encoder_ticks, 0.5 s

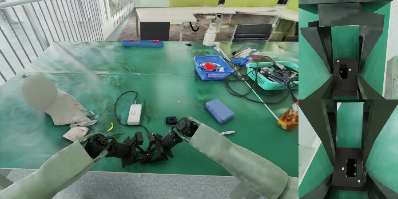R joints -37 -32 56 94 -11 -23 67, 495 56 13, -23 72 -66, 96 26 -4, 45. L joints 21 53 -43 -111 28 31 42, 487 85 35, 17 -76 -63, -97 -23 2, 30. Torso joints -450. Base. Camera 155 61 624, 77 0 -64, -1 -100 0
1626,1680,2684,3114,1924,1783,2814,45,2288,2646,1564,782,2362,2401,2522,30,-450,0,0,2048

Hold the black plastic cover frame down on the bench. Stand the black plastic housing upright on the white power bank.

1625,1678,2685,3114,1928,1776,2812,0,2289,2688,1594,755,2393,2391,2541,0,-450,0,0,2048
